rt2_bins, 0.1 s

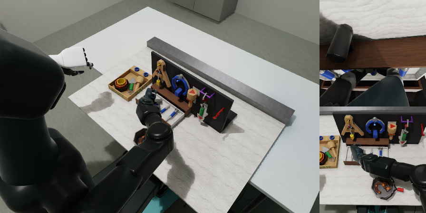R 573 92 40, 62 -14 -77, 18 98 -3, 12, tips -7 77 198, 0 109 196, -12 80 139, -35 88 135, -57 99 133. L 376 350 257, 37 19 -91, 85 -47 24, 28, tips -16 83 184, -7 164 173, 5 111 123, 28 117 119, 51 127 115. Camera 28 -422 942, 47 43 -77, 67 -74 0

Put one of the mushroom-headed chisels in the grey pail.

0 126 128 134 128 128 128 255 128 128 128 128 128 128 128 128 128 128 128 128 128 128 128 128 128 128 128 128 128 166 128 128 128 128 128 128 128 128 128 128 128 128 128 128 128
